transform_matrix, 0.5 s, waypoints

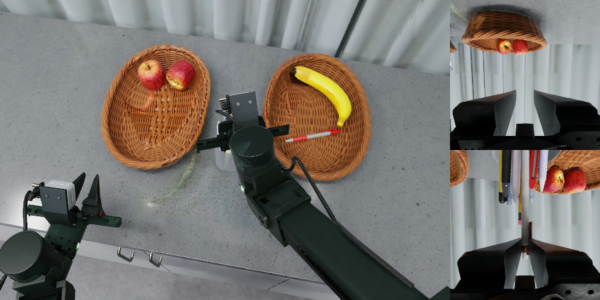R 447 38 196, 88 33 -34, -34 94 3, 8. L 284 292 159, 98 0 -19, 0 100 -1, 25. Camera 93 10 775, 42 5 -90, 14 -99 1
right matrix: -0.327 -0.344 0.880 0.447 -0.093 0.938 0.333 0.038 -0.941 0.027 -0.339 0.196; gripper: 0.008
left matrix: -0.192 0.003 0.981 0.284 -0.008 1.000 -0.005 0.292 -0.981 -0.008 -0.192 0.159; gripper: 0.025

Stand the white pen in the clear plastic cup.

right matrix: -0.309 -0.353 0.883 0.445 -0.070 0.934 0.349 0.042 -0.948 0.047 -0.314 0.164; gripper: 0.000
left matrix: -0.194 0.003 0.981 0.284 -0.008 1.000 -0.005 0.292 -0.981 -0.009 -0.194 0.159
